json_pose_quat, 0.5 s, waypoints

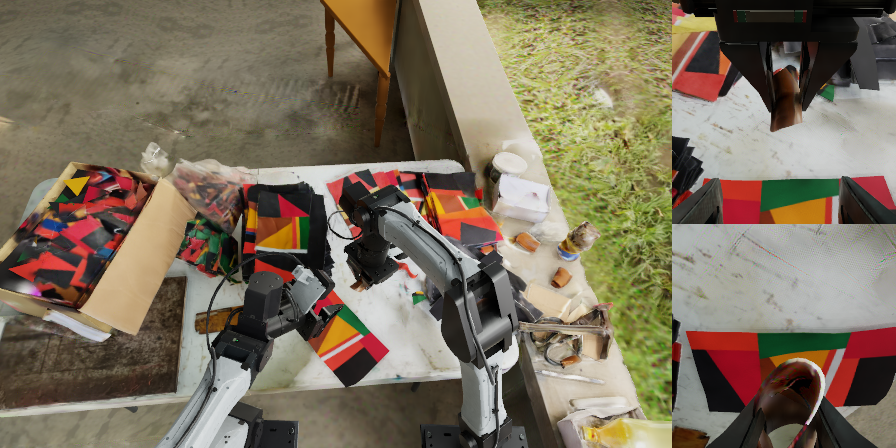R 304 -7 125, -11 10 -99, -76 -65 2, 24. L 246 69 160, 56 -68 -47, -76 -65 3, 57. Camera -122 45 970, 56 1 -83, 2 -100 0
{"right": {"position": [0.304, -0.007, 0.125], "rotation": [0.023, -0.905, 0.419, 0.073], "gripper": 0.024}, "left": {"position": [0.246, 0.069, 0.160], "rotation": [0.226, 0.782, -0.351, 0.462], "gripper": 0.057}}

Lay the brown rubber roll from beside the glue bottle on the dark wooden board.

{"right": {"position": [0.291, 0.002, 0.142], "rotation": [0.030, -0.898, 0.431, 0.079], "gripper": 0.018}, "left": {"position": [0.246, 0.062, 0.165], "rotation": [0.234, 0.764, -0.364, 0.478], "gripper": 0.056}}
